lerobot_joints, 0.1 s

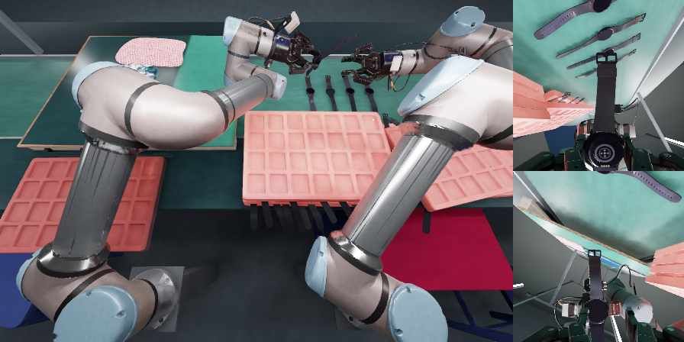R joints 59 -32 43 -23 -29 -193, 733 -325 194, 4 100 -9, -92 0 -40, 42. L joints 61 -30 55 -174 -147 53, 740 -213 214, -1 -96 -29, 91 -13 40, 42. Camera 120 0 649, 40 0 -91, -1 -100 0
{"right_j1.pos": 58.8, "right_j2.pos": -32.4, "right_j3.pos": 43.5, "right_j4.pos": -22.6, "right_j5.pos": -29.5, "right_j6.pos": -193.1, "right_grip.pos": 48, "left_j1.pos": 60.6, "left_j2.pos": -29.8, "left_j3.pos": 55.3, "left_j4.pos": -173.7, "left_j5.pos": -146.6, "left_j6.pos": 53.3, "left_grip.pos": 48}

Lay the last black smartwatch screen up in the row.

{"right_j1.pos": 58.8, "right_j2.pos": -32.4, "right_j3.pos": 43.5, "right_j4.pos": -22.6, "right_j5.pos": -29.5, "right_j6.pos": -193.1, "right_grip.pos": 48, "left_j1.pos": 60.5, "left_j2.pos": -29.8, "left_j3.pos": 55.5, "left_j4.pos": -173.6, "left_j5.pos": -146.6, "left_j6.pos": 53.3, "left_grip.pos": 3}
